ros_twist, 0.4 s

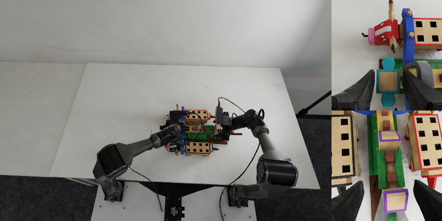R 297 -201 126, 13 49 -86, 99 -8 10, 72. L 311 7 119, 54 -7 -84, -3 -100 7, 39. Camera -81 34 996, 48 3 -88, 4 -100 -1

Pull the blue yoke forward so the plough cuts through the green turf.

right_twist: {linear: {x: 0.006, y: -0.079, z: 0.089}, angular: {x: -0.35, y: -0.31, z: -0.01}}
right_gripper: {position: 0.015}
left_twist: {linear: {x: -0.049, y: -0.003, z: 0.092}, angular: {x: -0.01, y: -0.05, z: -0.01}}
left_gripper: {position: 0.032}
